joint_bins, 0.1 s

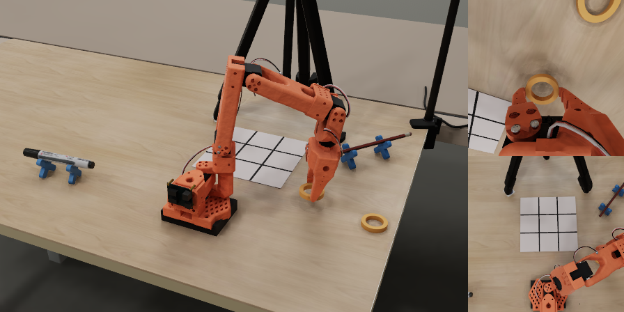R joints 65 9 16 73 93, 83 -158 34, -6 14 -99, -91 -42 -1, 40. Camera -677 -368 565, 78 36 -51, 42 -91 0

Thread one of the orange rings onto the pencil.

128 128 128 128 128 61
